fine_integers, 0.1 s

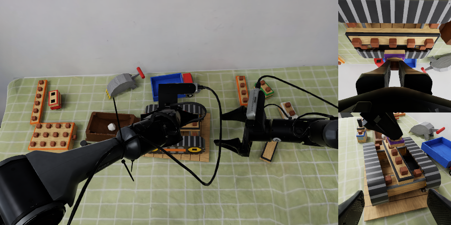R 341 -113 106, 26 88 -41, 96 -28 0, 77. L 385 27 122, 63 -2 -77, 2 100 -1, 12. Camera 13 -3 711, 54 5 -84, 1 -100 -5
34104,-11288,10631,-17605,-13133,-11383,7702,38480,2669,12244,256,24533,-244,1250

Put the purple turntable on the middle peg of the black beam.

34103,-11286,10631,-17599,-13141,-11376,7730,38198,2690,11936,448,24563,-99,0
